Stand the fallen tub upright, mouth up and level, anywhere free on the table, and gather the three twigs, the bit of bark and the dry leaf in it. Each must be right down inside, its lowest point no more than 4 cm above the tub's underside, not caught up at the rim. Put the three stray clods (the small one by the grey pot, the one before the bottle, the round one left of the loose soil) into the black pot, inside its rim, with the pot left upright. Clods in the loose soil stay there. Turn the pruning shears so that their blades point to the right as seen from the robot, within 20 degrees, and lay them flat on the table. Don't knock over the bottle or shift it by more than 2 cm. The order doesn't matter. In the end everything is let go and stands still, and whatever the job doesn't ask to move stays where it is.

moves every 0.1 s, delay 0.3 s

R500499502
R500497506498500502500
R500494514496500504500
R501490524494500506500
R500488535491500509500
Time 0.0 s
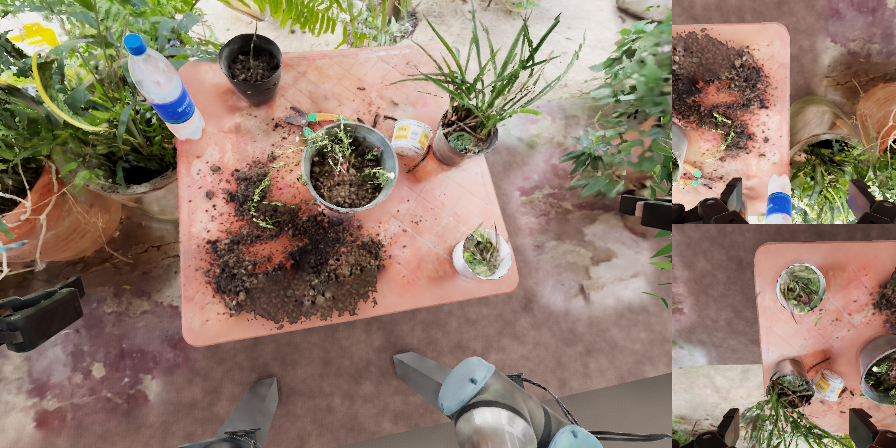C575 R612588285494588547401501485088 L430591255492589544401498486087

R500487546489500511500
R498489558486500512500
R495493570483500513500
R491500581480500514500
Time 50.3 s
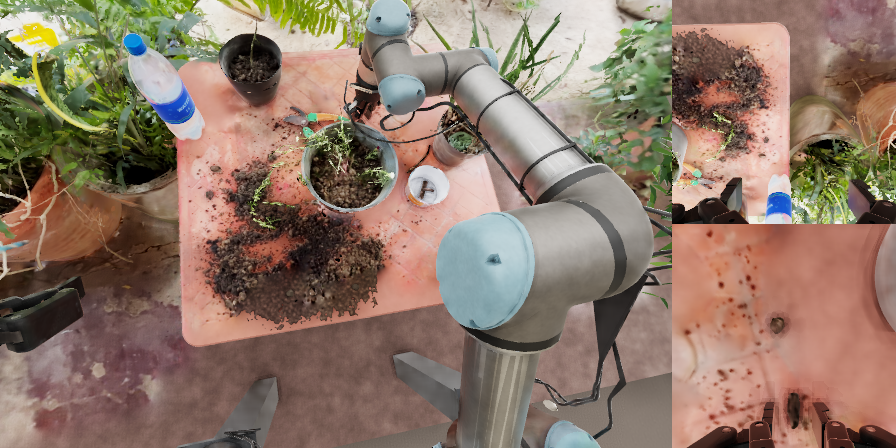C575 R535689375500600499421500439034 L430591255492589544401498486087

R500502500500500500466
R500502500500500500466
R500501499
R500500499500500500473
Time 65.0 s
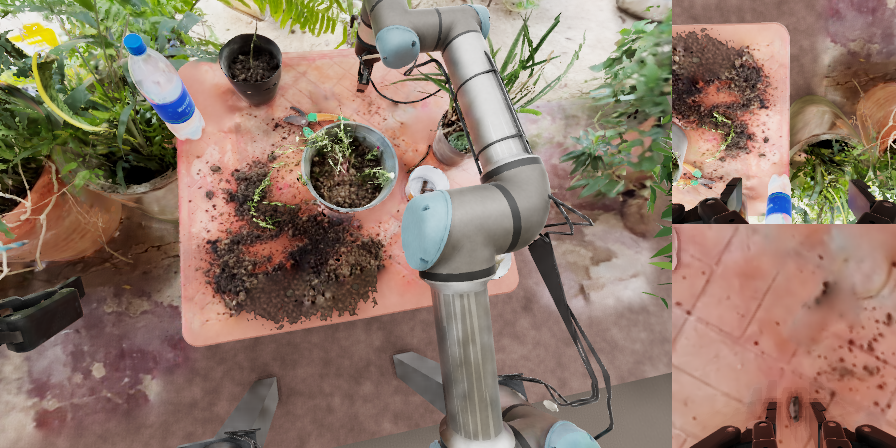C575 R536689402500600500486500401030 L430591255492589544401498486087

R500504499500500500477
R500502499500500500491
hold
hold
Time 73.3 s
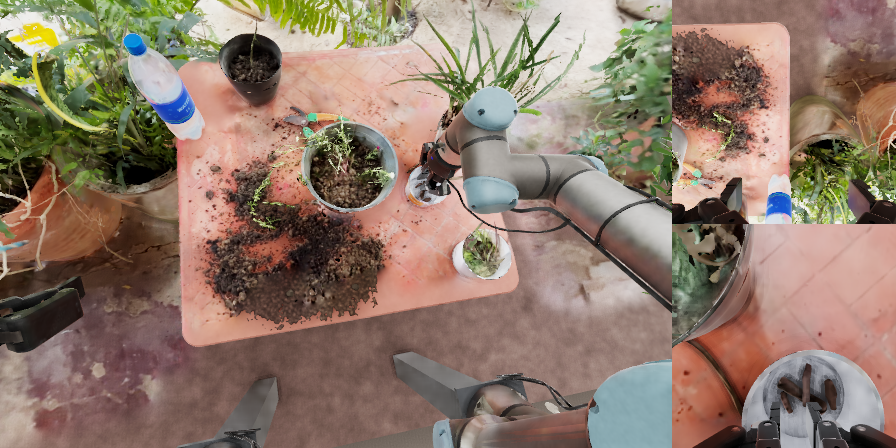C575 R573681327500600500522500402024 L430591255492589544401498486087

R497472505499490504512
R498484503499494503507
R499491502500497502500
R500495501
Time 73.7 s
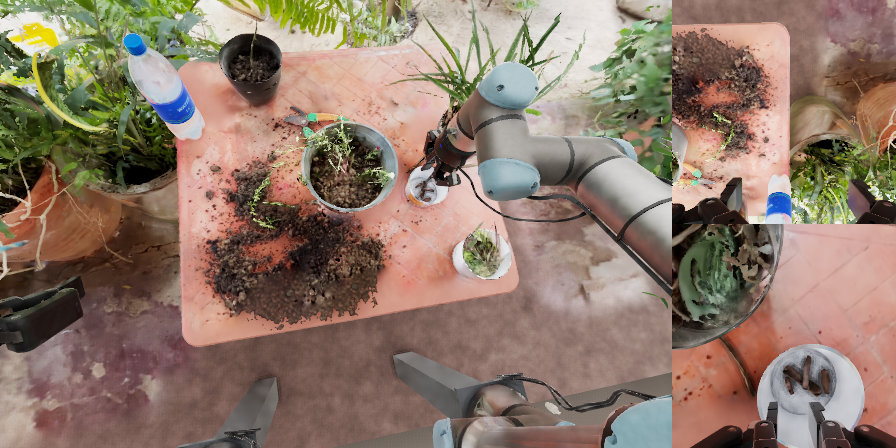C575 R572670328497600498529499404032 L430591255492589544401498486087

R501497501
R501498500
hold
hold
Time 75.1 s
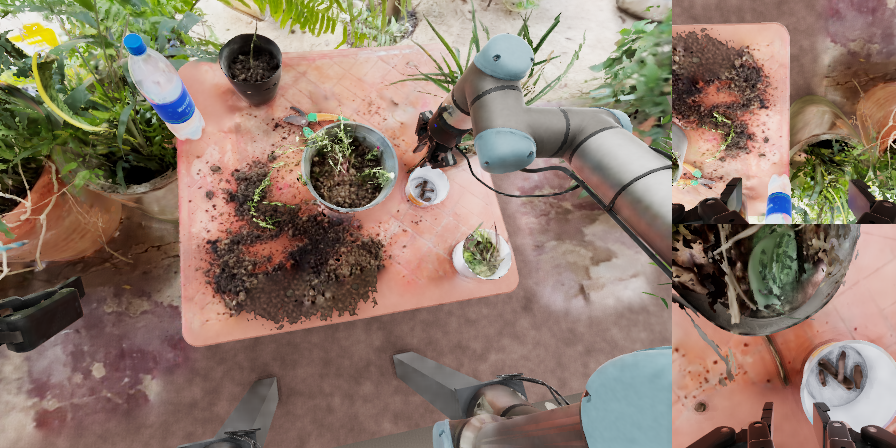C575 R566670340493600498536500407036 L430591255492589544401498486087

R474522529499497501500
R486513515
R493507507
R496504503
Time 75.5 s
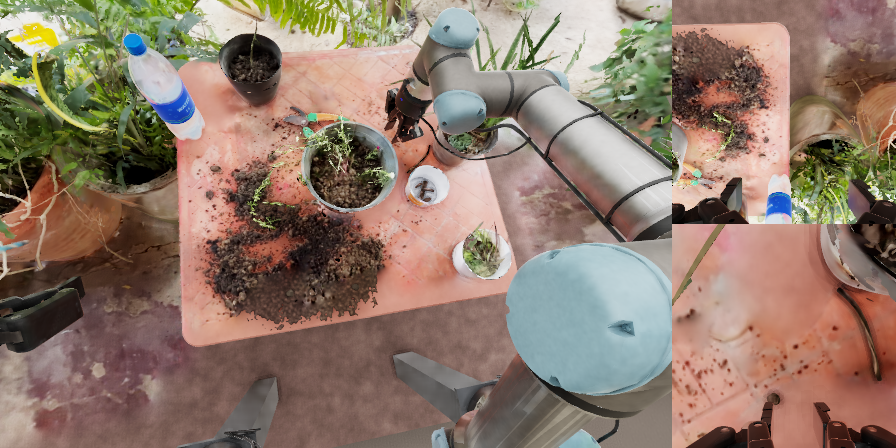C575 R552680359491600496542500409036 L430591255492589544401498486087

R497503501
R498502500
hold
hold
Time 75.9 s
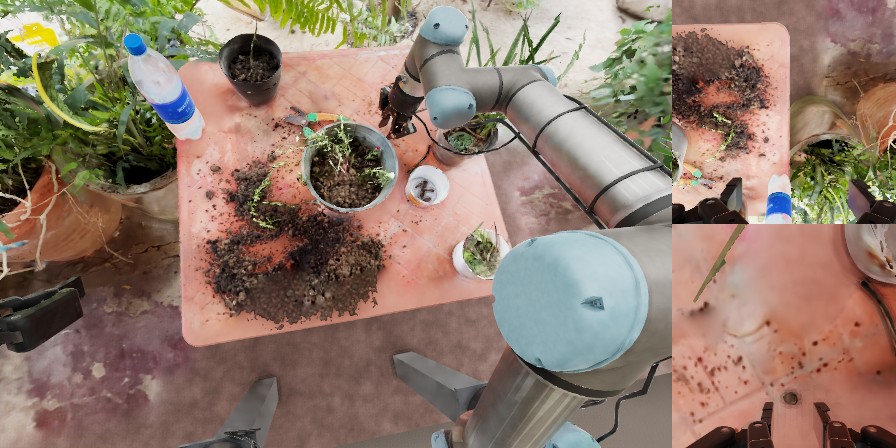C575 R550682362491599495543500410036 L430591255492589544401498486087

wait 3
R501505500
R501511500
R500517500
R500522500
R500524500
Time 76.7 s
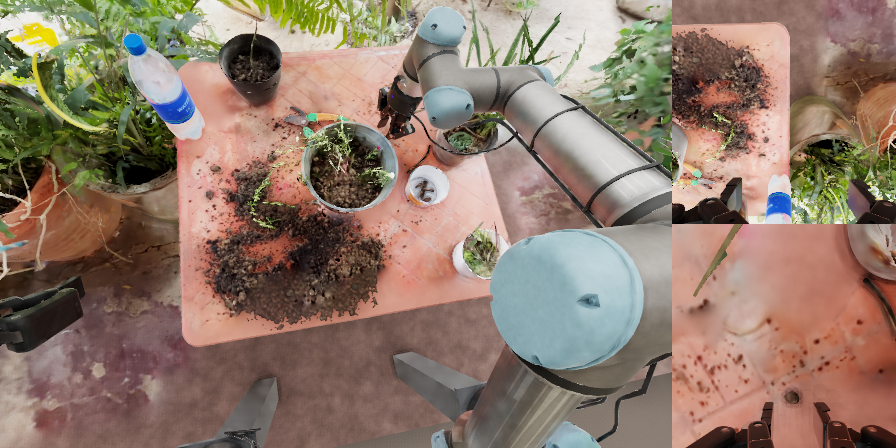C575 R550682362491599495543499410036 L430591255492589544401498486087

R500519500
R500514500
R500510500
R500507500
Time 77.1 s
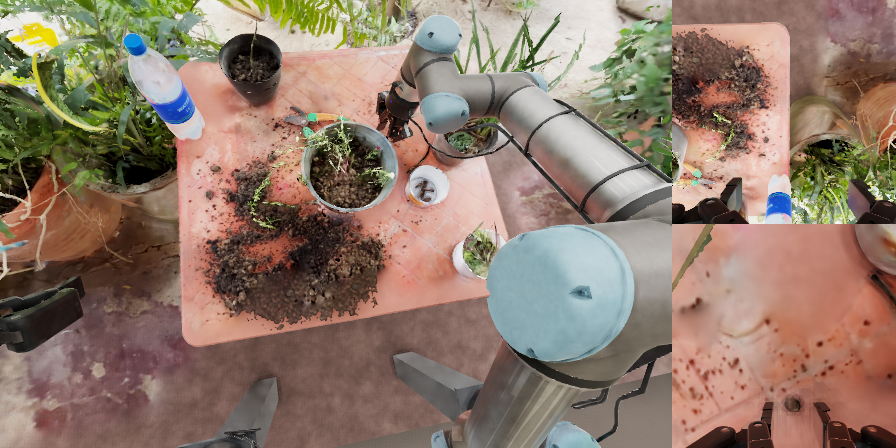C575 R550687362491599495543500410036 L430591255492589544401498486087

R500505500
R500503500500500500464
R500502500500500500464
R500502500500500500464
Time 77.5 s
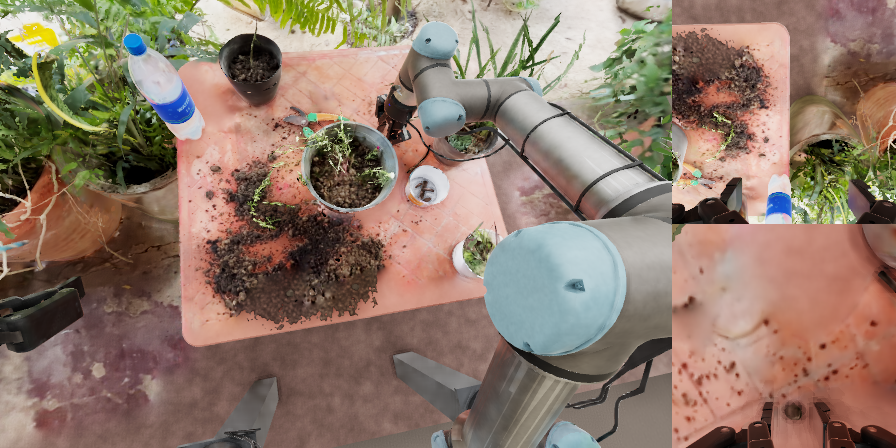C575 R550690362491599495543500410036 L430591255492589544401498486087

hold
R500501500500500500471
R500500500500500500485
R500500500500500500487
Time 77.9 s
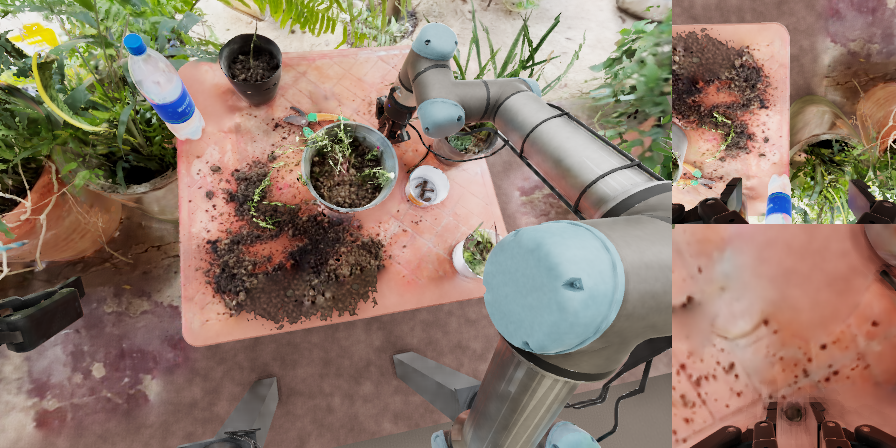C575 R550690362491599495543500410022 L430591255492589544401498486087

R500500500500500500487
R500500500500500500487
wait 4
R499488504503499501490
R498476508505498502490
R496468515509496503490
R494462522512495504490
R495470519511496504490
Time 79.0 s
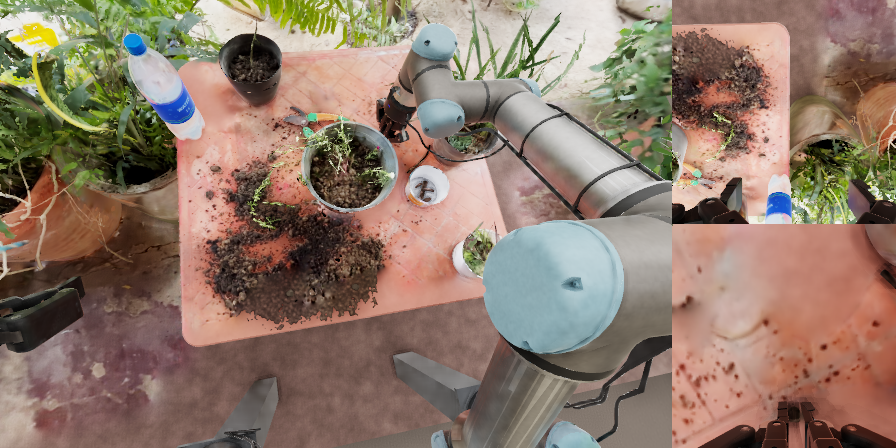C575 R549690362491599495543500410013 L430591255492589544401498486087

R497478514508497503490
R498486509505499502490
R500492505
R500495503
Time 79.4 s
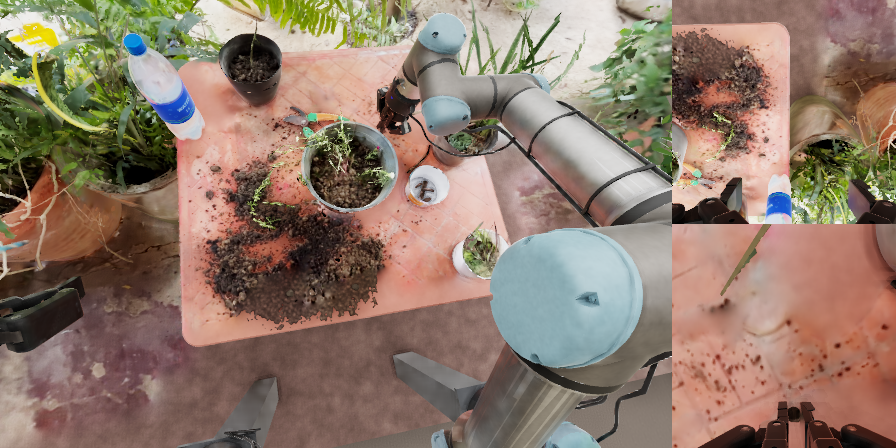C575 R548683366488599503546508412013 L430591255492589544401498486087

R501496501
R501497501
R500498500
hold
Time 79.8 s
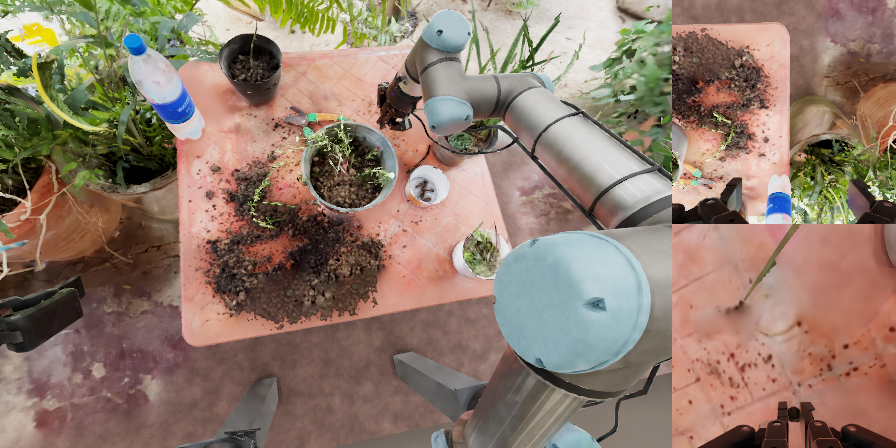C575 R548681367486599506546511412013 L430591255492589544401498486087

hold
hold
R482494506502499500490
R437475518509496501490
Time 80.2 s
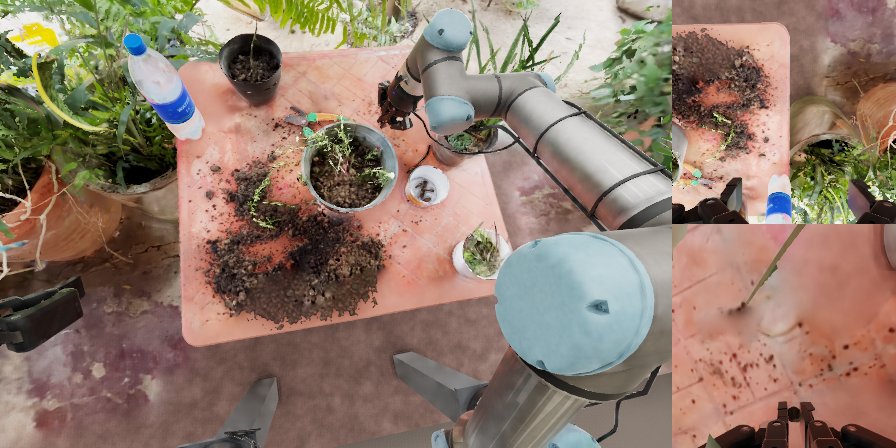C575 R548680368486599506546512412013 L430591255492589544401498486087

R376449528518493504490
R384454525517494503490
R407464518513495503490
R378451512516494506490
R406462507512495505490
R375448500515494507490
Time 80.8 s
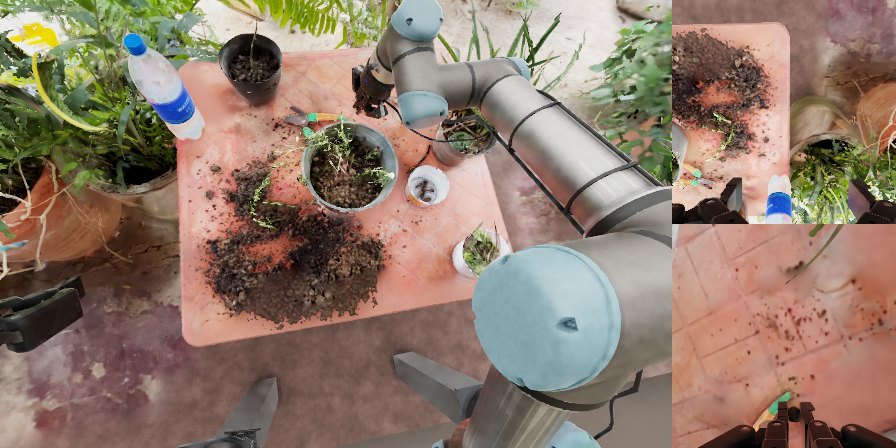C575 R527671373484597516549522416013 L430591255492589544401498486087

R403460498512495506490
R408461494511496506490
R437474494507497504490
R459484496505498503490
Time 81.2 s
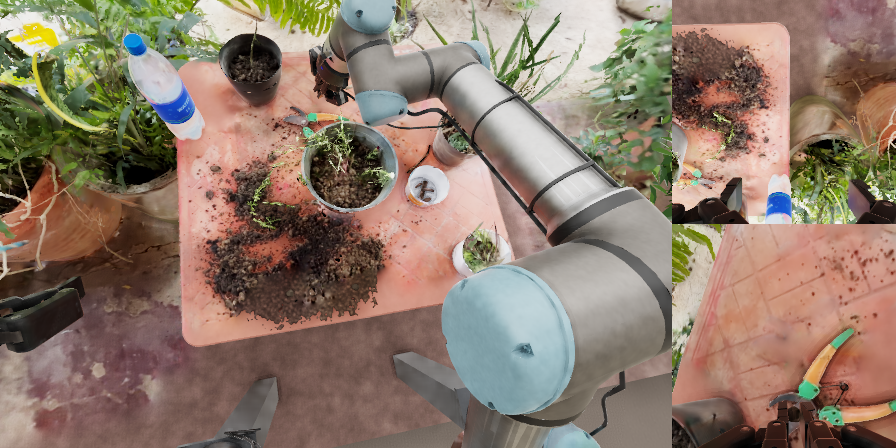C575 R502661375479594526552534421013 L430591255492589544401498486087

R477492497502499501490
R489497499
R494500500
R497502500
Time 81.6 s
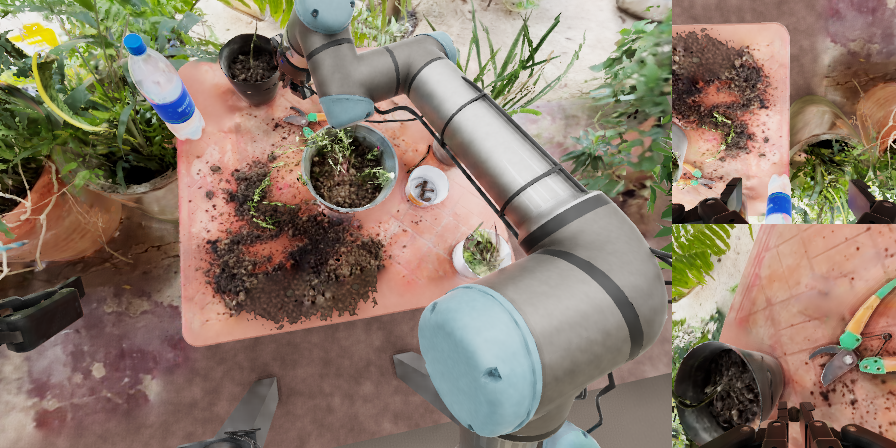C575 R485653373474591532552541426013 L430591255492589544401498486087

R499503500
R500502500
hold
hold
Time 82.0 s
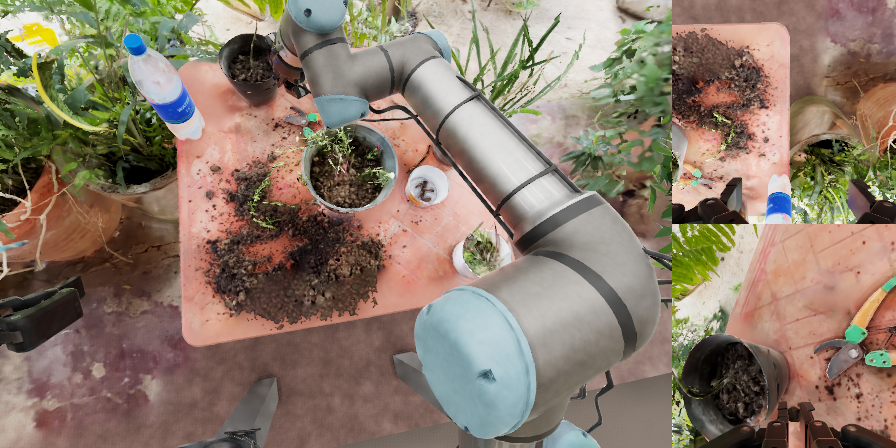C575 R483652373474591533552542426013 L430591255492589544401498486087

R497500504501500501490
R488499513502499501490
R474497526504498502490
R458496539507497502490
R445496547508497503490
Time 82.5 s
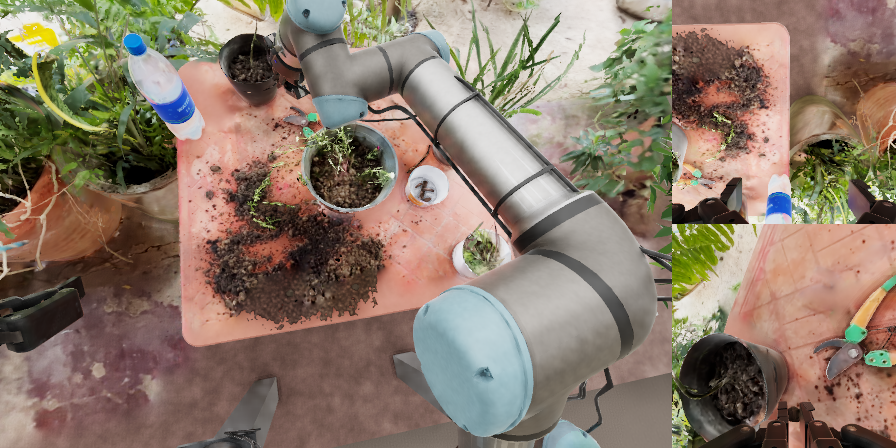C575 R482653374474591533553542426013 L430591255492589544401498486087

R437497550510496503490
R435499548510496504490
R438501540510497504490
R447502531509497503490
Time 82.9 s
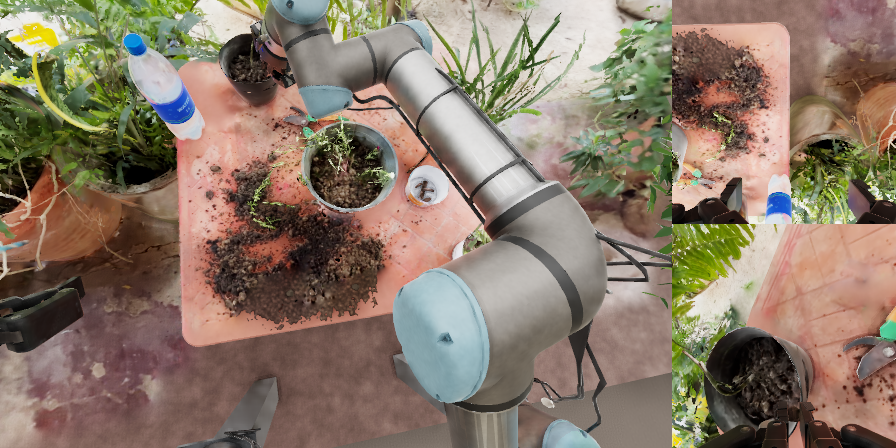C575 R474652382472589536553546429013 L430591255492589544401498486087

R460502521507498503490
R474502513504499502490
R485501507
R492500503
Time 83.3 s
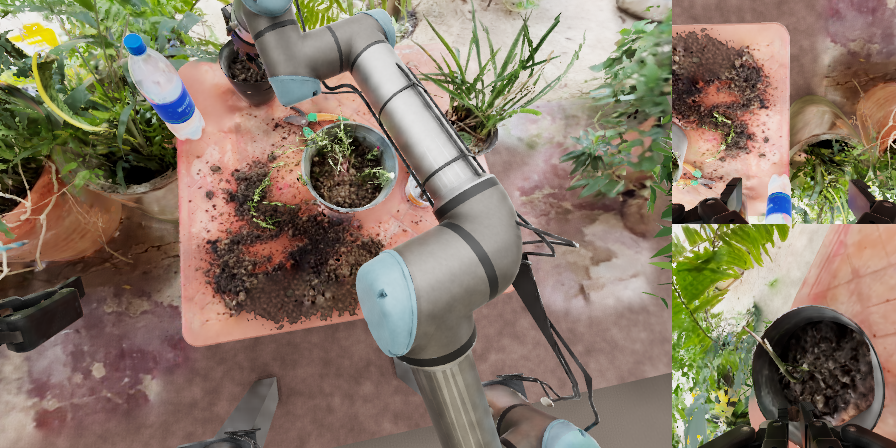C575 R459652392468585543554553435013 L430591255492589544401498486087

R496500501
R498500500
hold
hold
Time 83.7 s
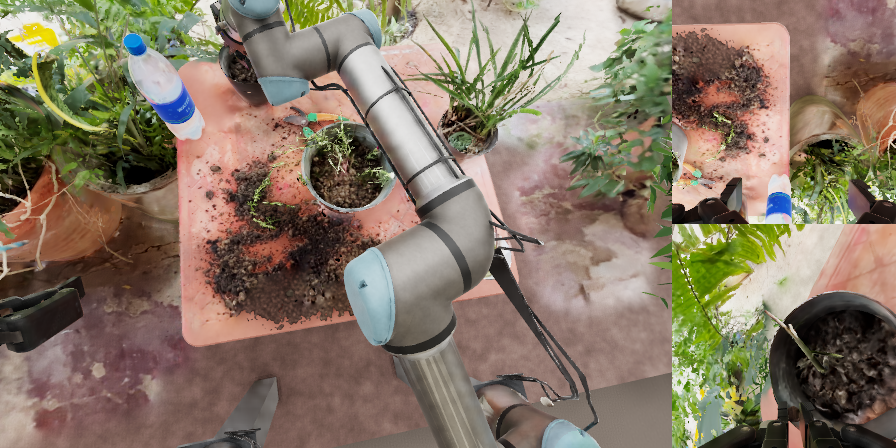C575 R454652395467583545553556436013 L430591255492589544401498486087

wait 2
R501506500
R501512500
R500516500
R500519501
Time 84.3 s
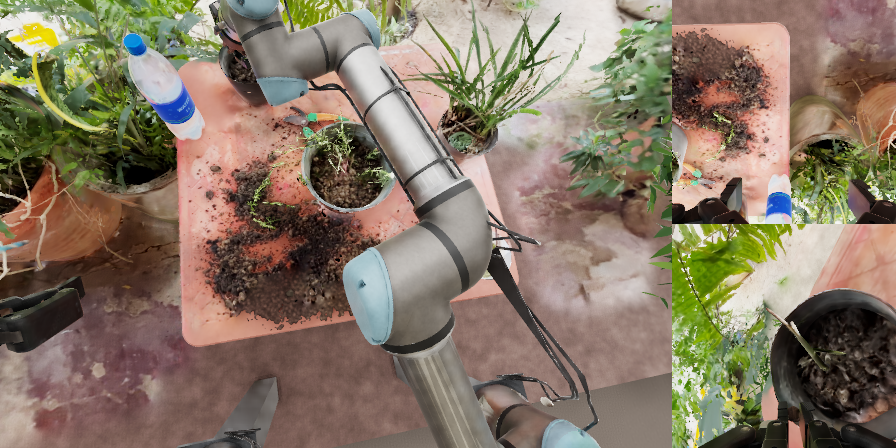C575 R453653394467583545553556436013 L430591255492589544401498486087

R500521501
R500523501
R500525500
R501524500
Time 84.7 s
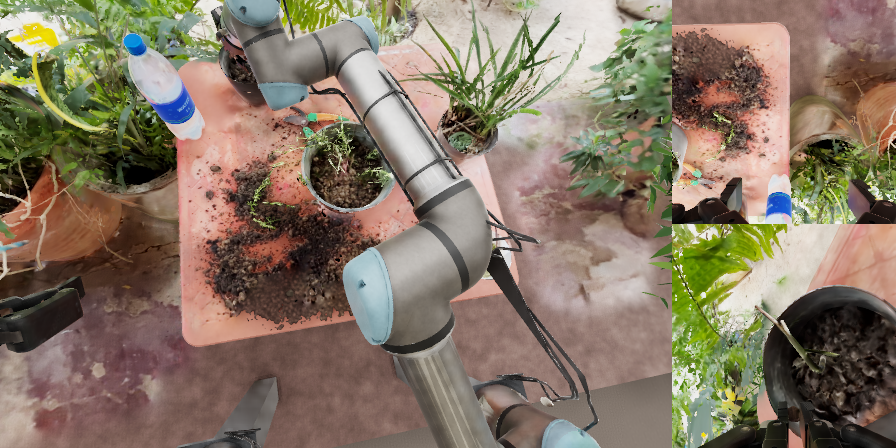C575 R453656394467583545553556436013 L430591255492589544401498486087

R501518500500500500514
R501512500500500500510
R500507500500500500510
R500504500500500500510
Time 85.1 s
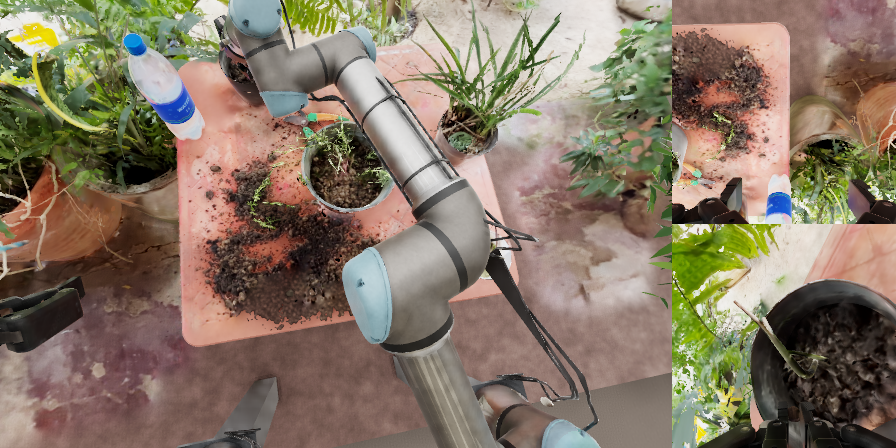C575 R453662394467583545553556436013 L430591255492589544401498486087

R500502500500500500509
hold
hold
hold
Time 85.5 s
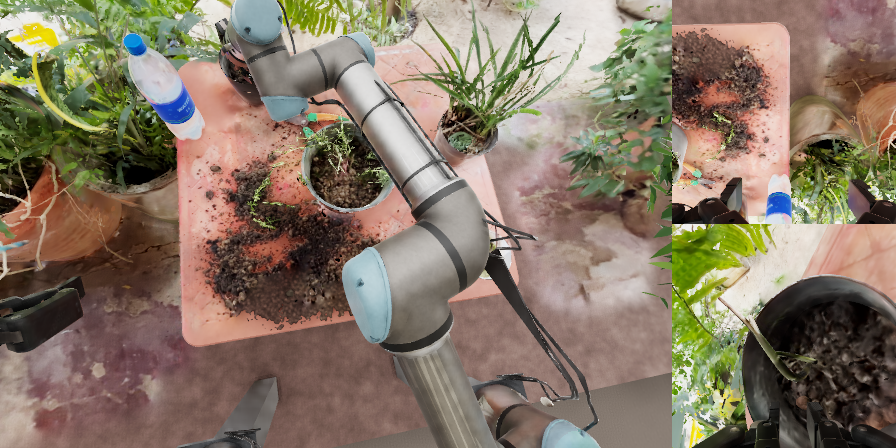C575 R453664394467583545553556436024 L430591255492589544401498486087

hold
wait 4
R503476500499501500515
R507452498499502500515
R522435493494509499515
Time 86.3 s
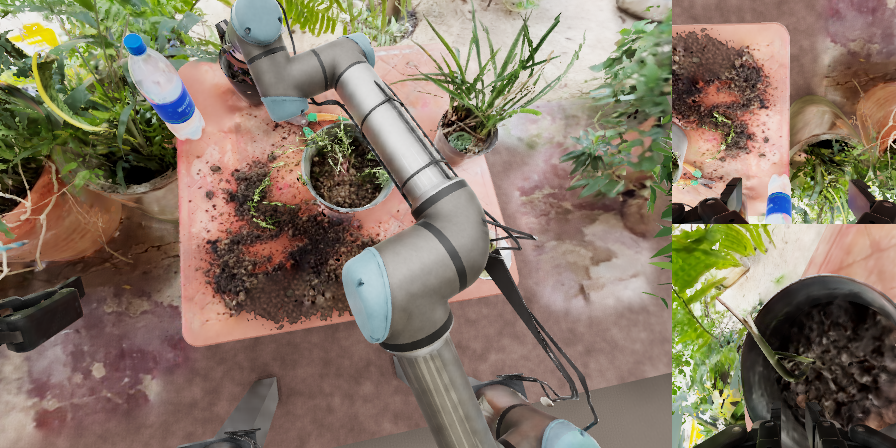C575 R453664394467583545553556436023 L430591255492589544401498486087

R537423489491516499515
R534439490491515499510
R543439487489519500500
R548438484488521500500
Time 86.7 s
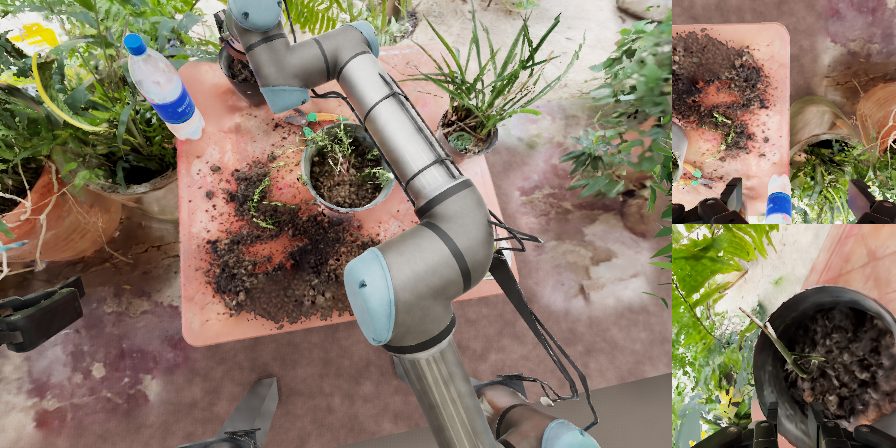C575 R455656394468584544552554434033 L430591255492589544401498486087

R539451487490517500500
R529464490493513500500
R517478494496507500500
R509488497498504500500
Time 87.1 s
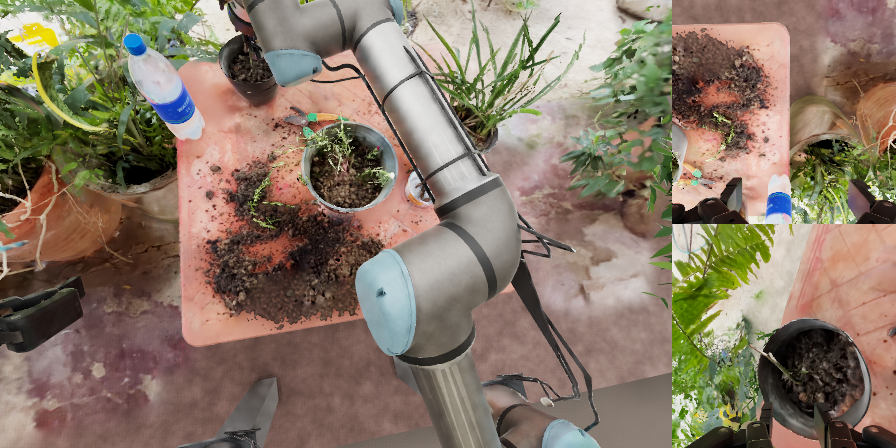C575 R465641391475588540541547422038 L430591255492589544401498486087

R505492499
R502495500
R501496500
R500498500
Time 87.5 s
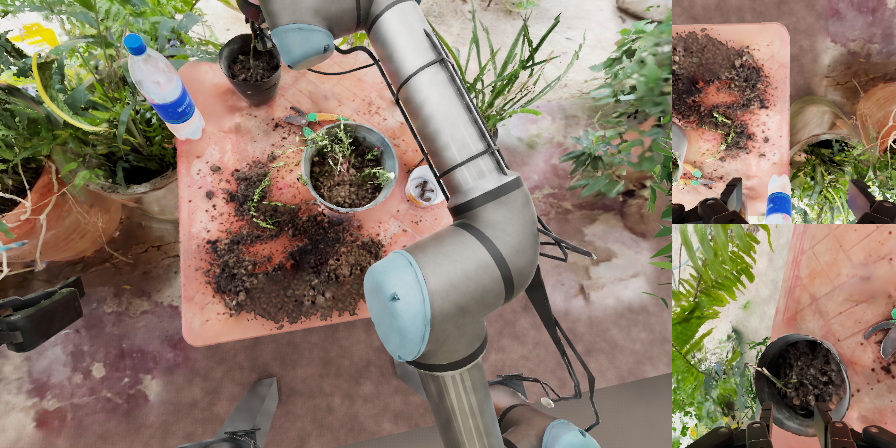C575 R470635389478590537535543417038 L430591255492589544401498486087

hold
hold
hold
hold
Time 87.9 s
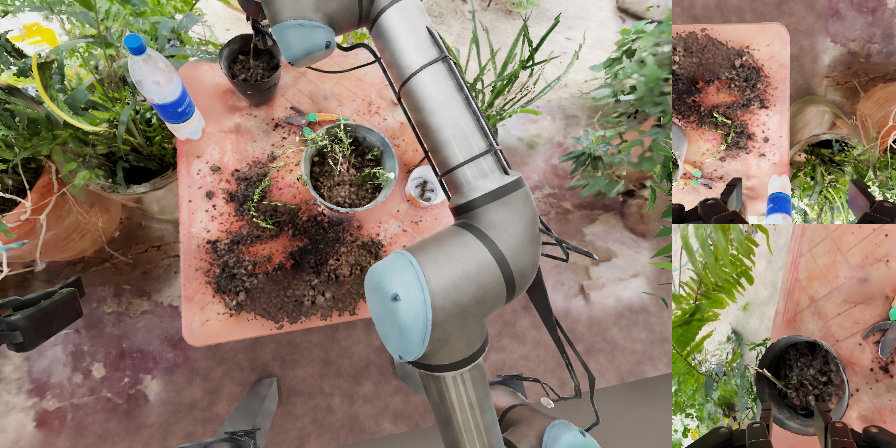C575 R471634389479590537534543416038 L430591255492589544401498486087

hold
hold
R511516500496503499500
R540553496487510496500
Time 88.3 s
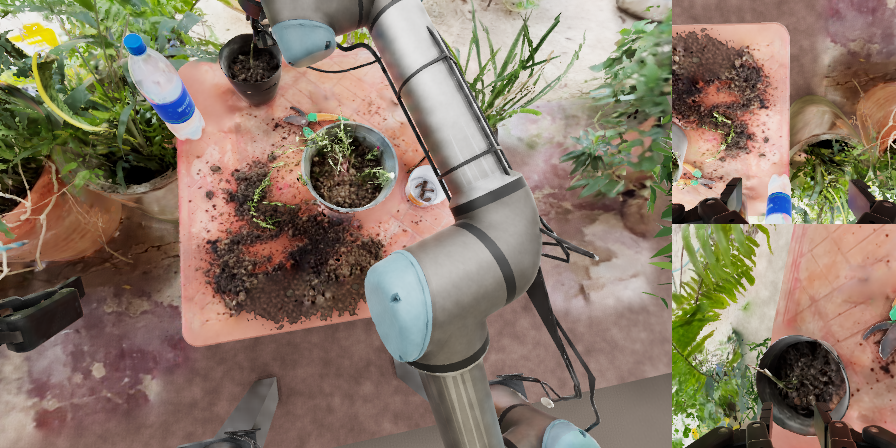C575 R471634389478590538534543416038 L430591255492589544401498486087

R578598486475520492500
R573590486477519493500
R597613471470525490500
R575585474477520492500
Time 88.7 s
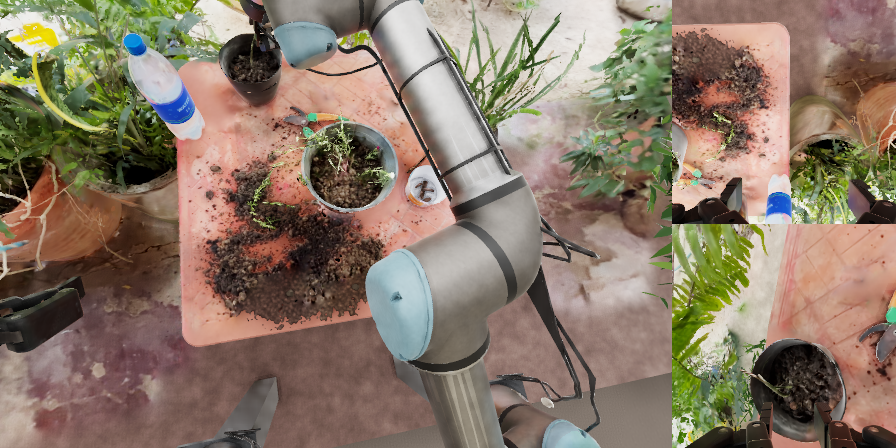C575 R474639389481592535532539414038 L430591255492589544401498486087

R585592463474522491500
R575578463478520491500
R557557470483515493500
R538536479489510495500
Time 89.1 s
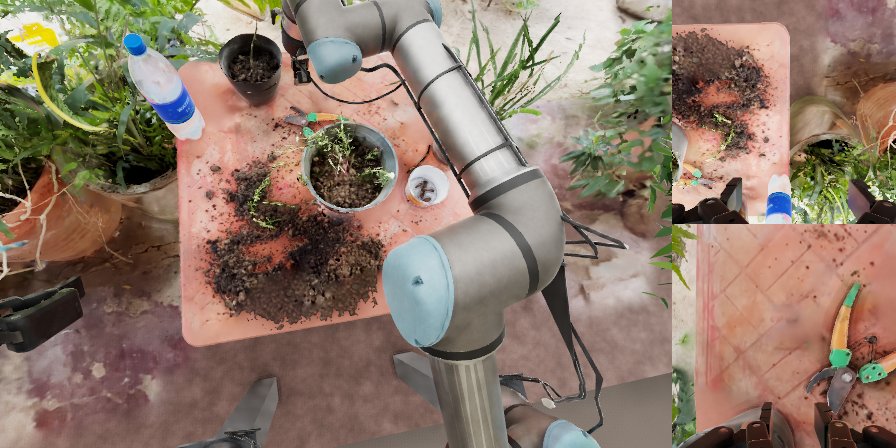C575 R494663384492598516517517403038 L430591255492589544401498486087

R521519488494506498500
R510509494497503499500
R505504497
R502501499
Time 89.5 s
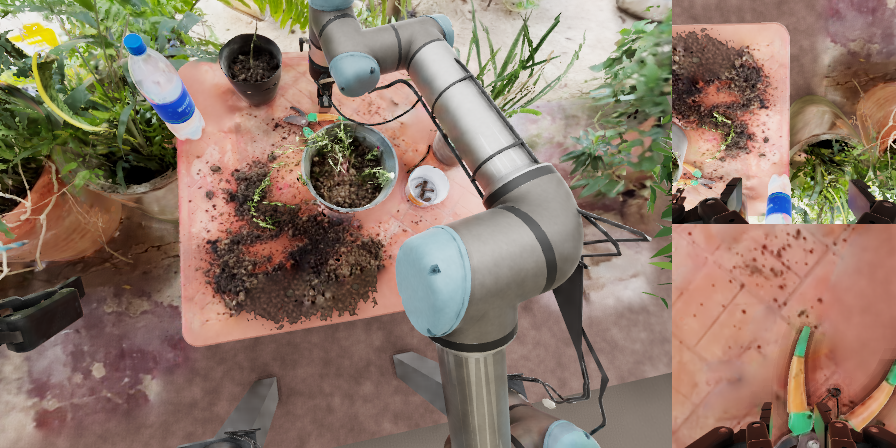C575 R509679377499600502505502400038 L430591255492589544401498486087

hold
hold
hold
hold
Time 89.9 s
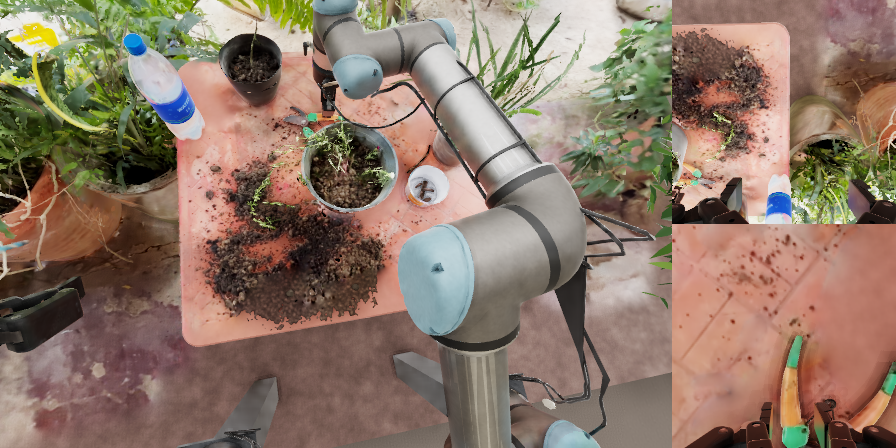C575 R511680376500600500503500400038 L430591255492589544401498486087

hold
hold
hold
hold
hold
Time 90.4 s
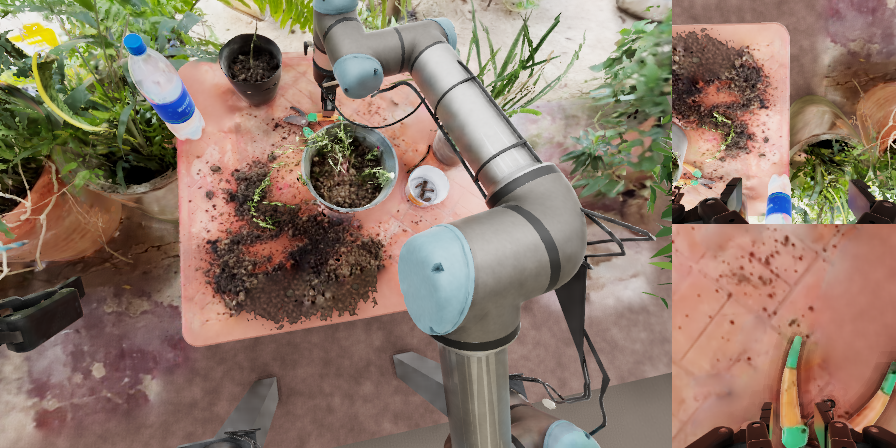C575 R511680376500600500503500400038 L430591255492589544401498486087

hold
R500507500
R500513500500498500500
R500519500500497500500
R501524500500496500500
R501526500500496500500
R501526500499496500500
R501523500499497500500
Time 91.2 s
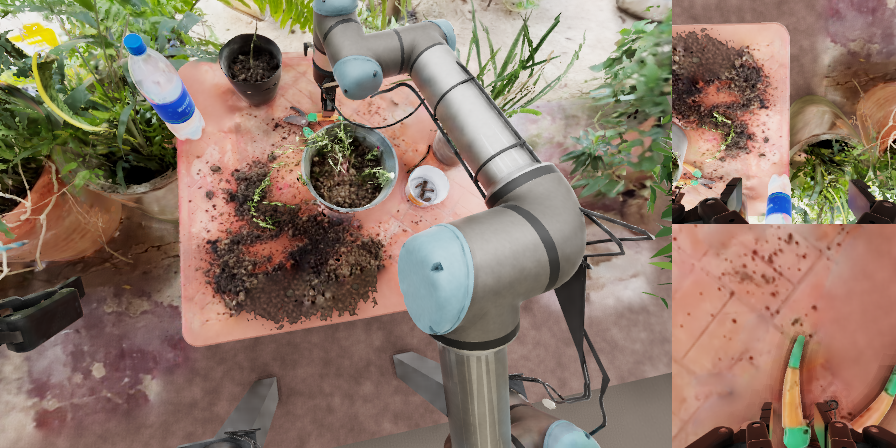C575 R511682376500600500504500400038 L430591255492589544401498486087

R501518500
R501515500
R501511500
R501508499
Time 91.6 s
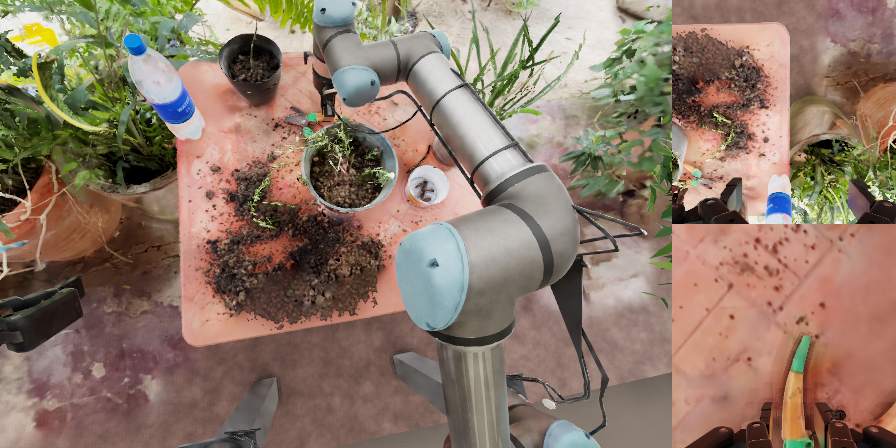C575 R510687376500600500507500400038 L430591255492589544401498486087

R501506499500500500462
R501505499500500500462
R501504499500500500462
R501503500
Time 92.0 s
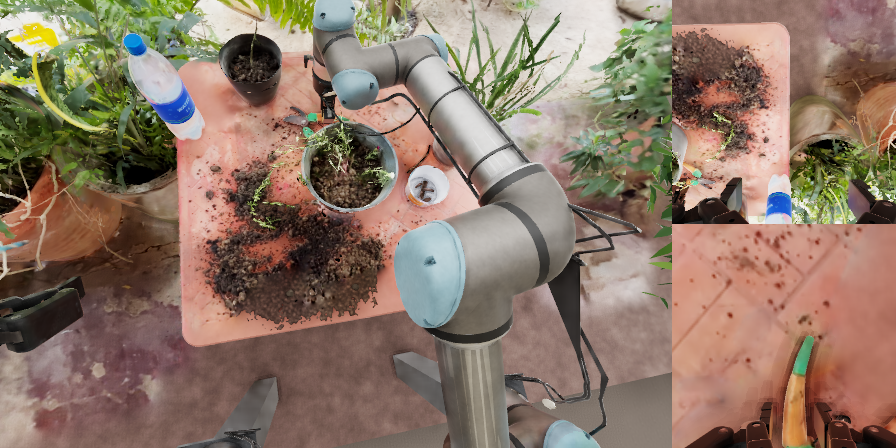C575 R510689376500600500508500400038 L430591255492589544401498486087

R501502500500500500469
R501501500500500500483
R501501500500500500482
R501501500500500499482
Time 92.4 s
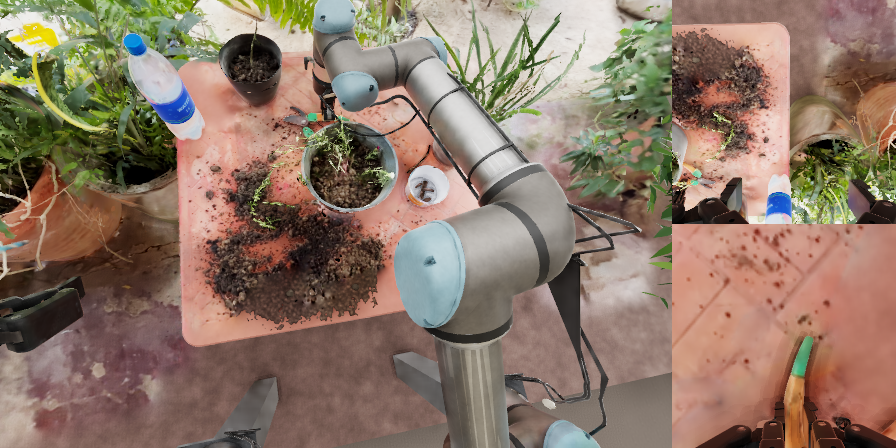C575 R510690376500600500508500400018 L430591255492589544401498486087

hold
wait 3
R500492516
R499482532
R499482531
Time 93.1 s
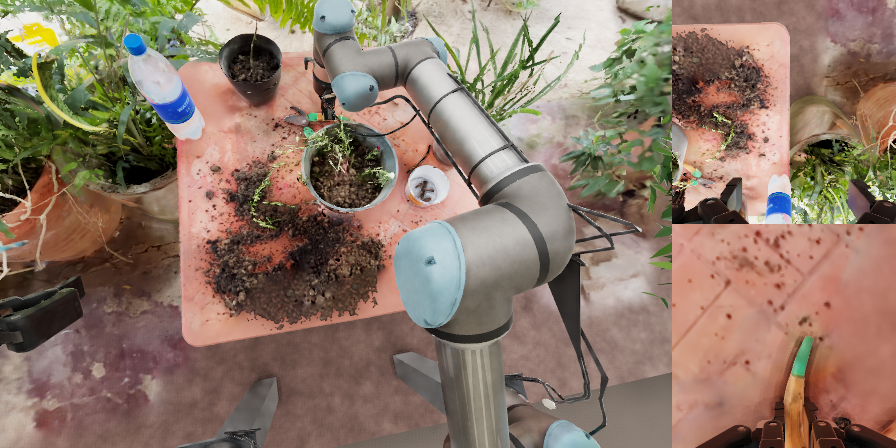C575 R511690376500600500508500400018 L430591255492589544401498486087

R500484525
R501490515
R501494508
R501497504
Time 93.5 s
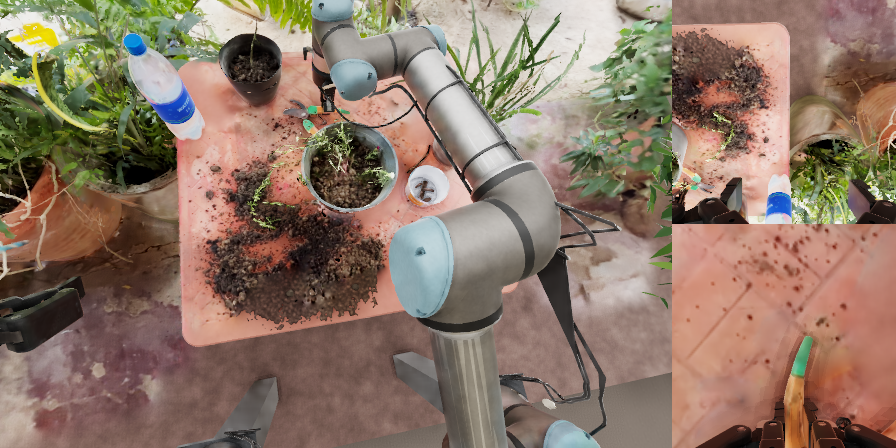C575 R510687382501600500508500400018 L430591255492589544401498486087

R500498502
hold
hold
hold
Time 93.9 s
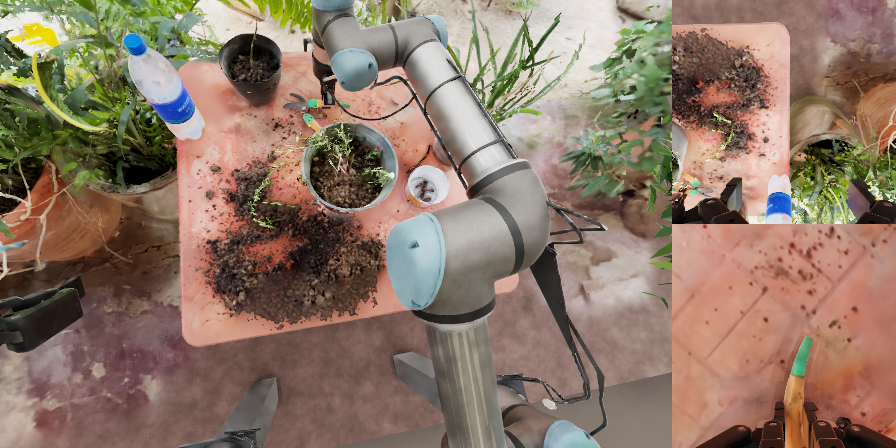C575 R511686384501600500508500400018 L430591255492589544401498486087

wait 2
R500500500500508501490
R500500500500517501490
R500499500500531500490
R500498500500541500490
R500498500500552500490
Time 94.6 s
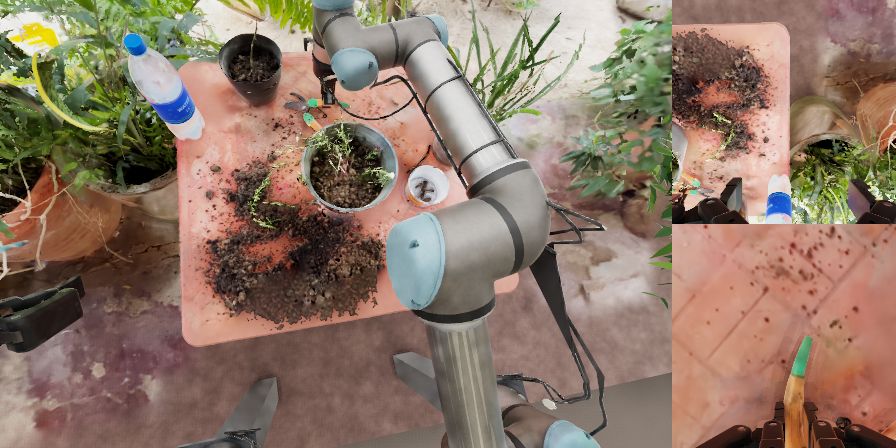C575 R511686384500600500507500400018 L430591255492589544401498486087

R500498500500559500490
R500499500500564500490
R500499500500566500490
R500500500500568500490
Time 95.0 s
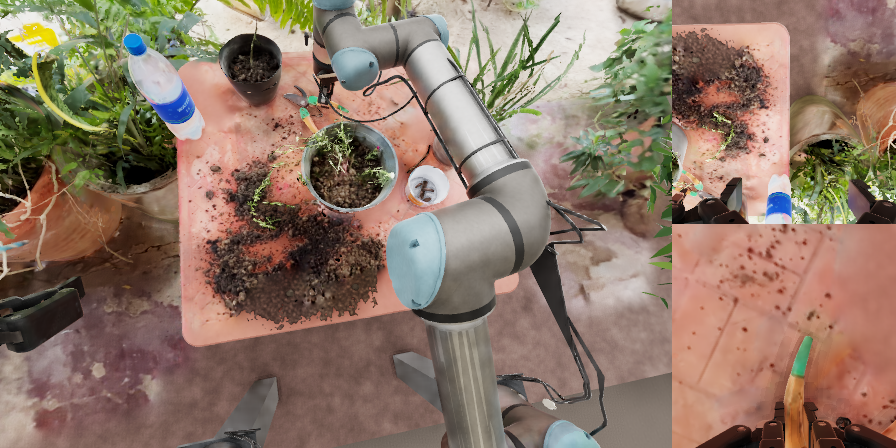C575 R511686384500600500475500403018 L430591255492589544401498486087

R500500500500568500490
R500500500500569500490
R500500500500569500490
R500500500500569500490
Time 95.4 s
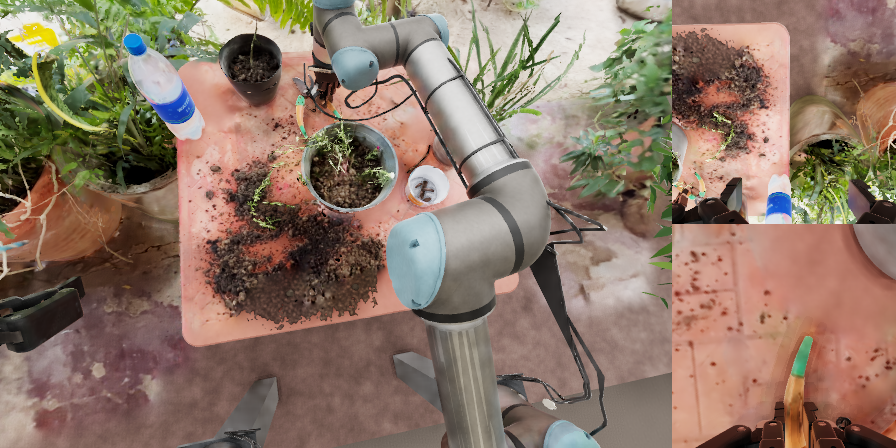C575 R511685384500600500429500430018 L430591255492589544401498486087

R500501500500569500490
R500501500500569500490
R500501500500569500490
R501501501500569500490
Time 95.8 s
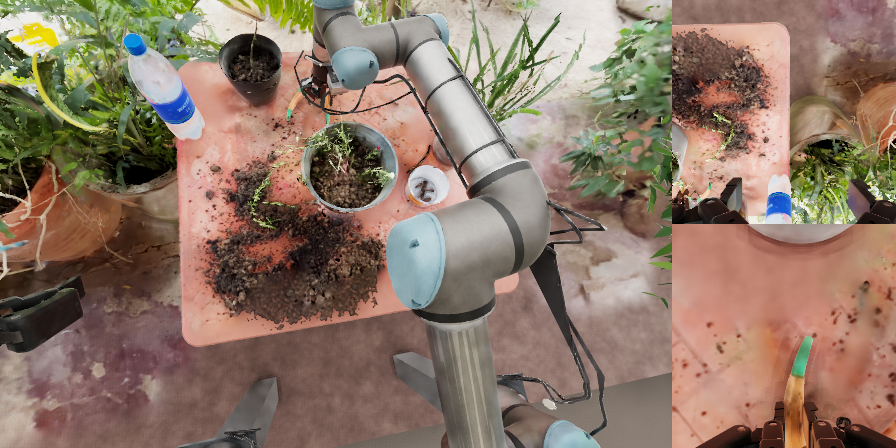C575 R511685384500600500402500481018 L430591255492589544401498486087

R501500501500569500490
R501500501500566500490
R500500500500564500490
R500500500499555500490
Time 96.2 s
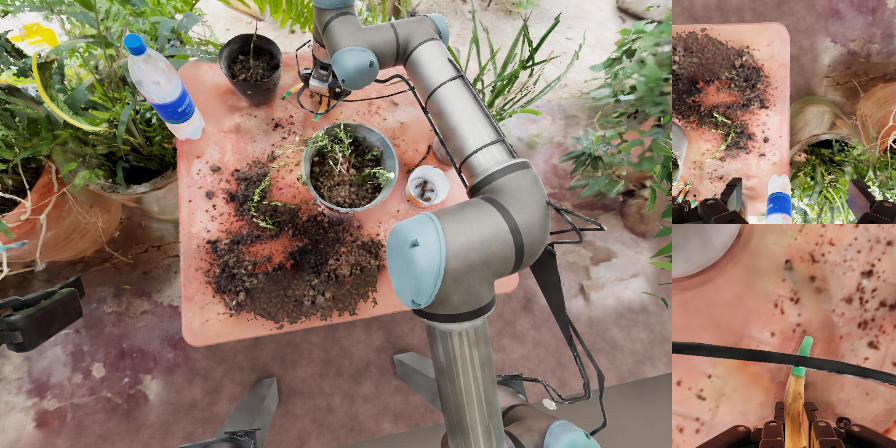C575 R511685384500600500407500538018 L430591255492589544401498486087

R500500500499548500490
R500506500500534500490
R500512500500522500490
R500516500500512500490
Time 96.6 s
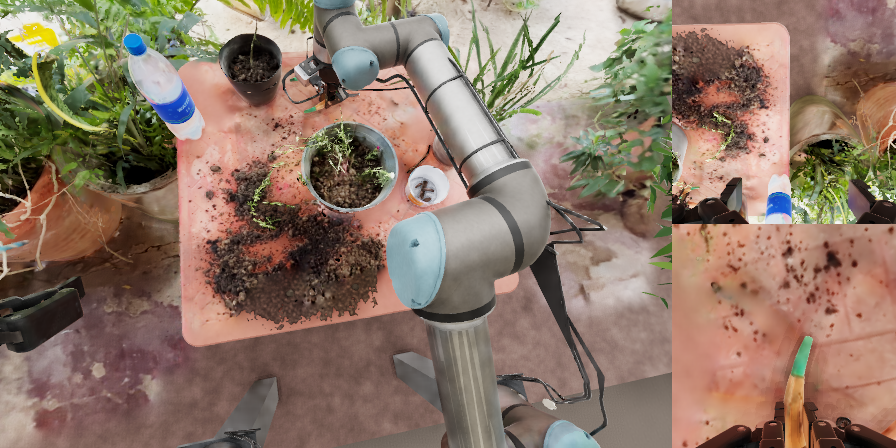C575 R511685384500600500439500579018 L430591255492589544401498486087

R500515500500506500490
R500512500
R500509500
R500506500
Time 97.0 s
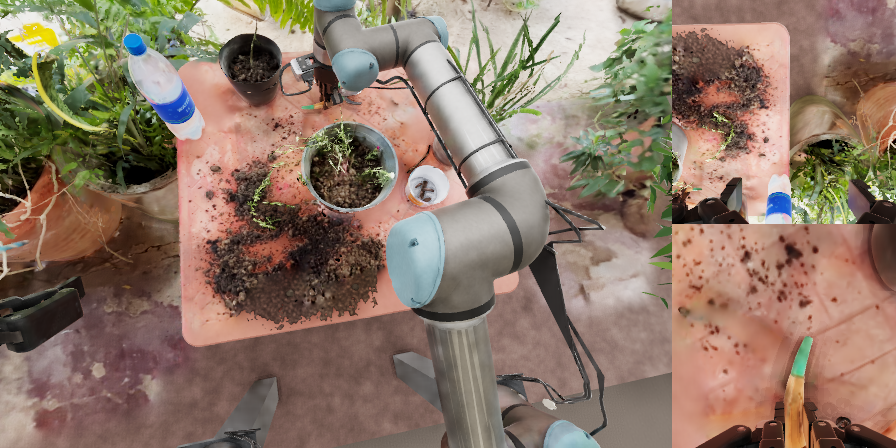C575 R511687384500600500458500591018 L430591255492589544401498486087

R501504500500500500516
R501503500500500500516
R501502500500500500516
R500501500500500500516
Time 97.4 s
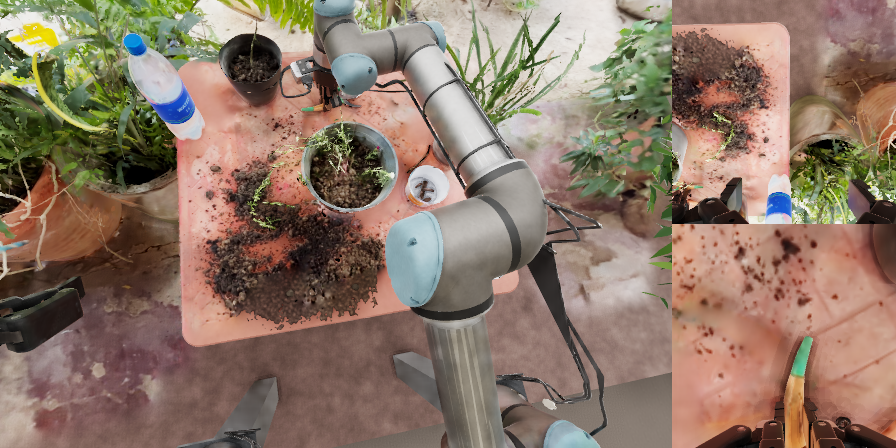C575 R510690384500600500460500592018 L430591255492589544401498486087

R500500500500500500516
hold
hold
hold
